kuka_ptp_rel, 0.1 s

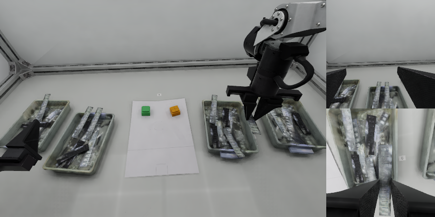R joints 4 108 83 -73 -1 15, 315 -266 110, -15 2 -99, -17 -98 1, 19. L joints -2 1 1 1 1 0, 240 284 206, 100 -5 0, -5 -100 1, 88. Camera 35 -21 456, 69 0 -73, -3 -100 -3

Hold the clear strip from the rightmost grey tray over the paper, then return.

R: PTP_REL {A1 2.29, A2 0.50, A3 1.44, A4 -0.55, A5 -0.04, A6 1.93}
R: GRIP(6.6)
